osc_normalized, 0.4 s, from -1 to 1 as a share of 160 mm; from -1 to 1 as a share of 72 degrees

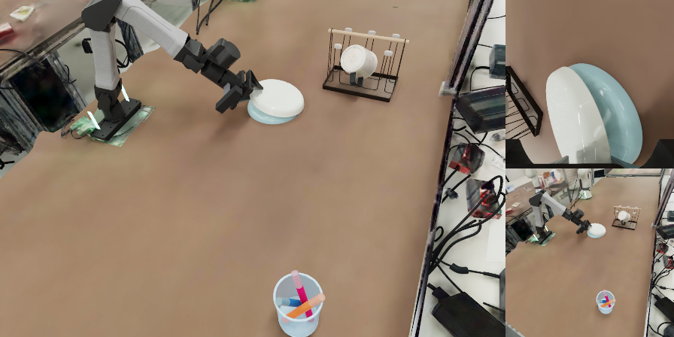R 422 222 64, 59 32 -74, -66 -32 -67, 47. Camera 880 -616 768, -34 57 -75, 90 42 -10

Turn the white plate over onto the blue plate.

[-0.001, -0.003, 0.009, -0.006, 0.016, 0.000, -0.25]
